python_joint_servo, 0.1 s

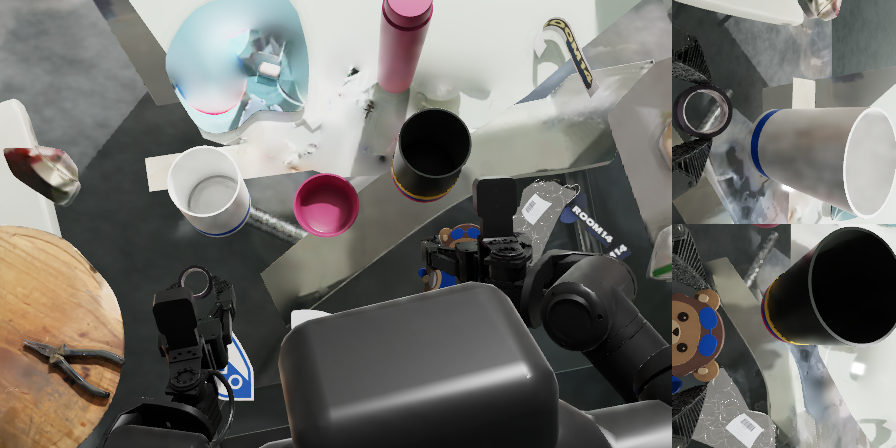R joints 21 -27 17 -123 -64 46 -56, 283 -188 88, 44 -5 -90, -11 -99 -1, 84. L joints 34 22 -14 -112 24 21 23, 293 213 49, 71 0 -71, 0 -100 0, 49. Camera 94 40 1275, 20 -4 -98, -18 -98 0
right.servo_j([0.369, -0.475, 0.302, -2.146, -1.121, 0.809, -0.973])
right.gripper.move(0.084)
left.servo_j([0.599, 0.380, -0.249, -1.958, 0.414, 0.358, 0.394])
left.gripper.move(0.049)

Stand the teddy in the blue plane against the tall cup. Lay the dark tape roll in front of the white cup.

right.servo_j([0.423, -0.501, 0.372, -2.183, -0.948, 0.677, -0.899])
right.gripper.move(0.067)
left.servo_j([0.568, 0.357, -0.275, -1.943, 0.400, 0.370, 0.409])
left.gripper.move(0.038)
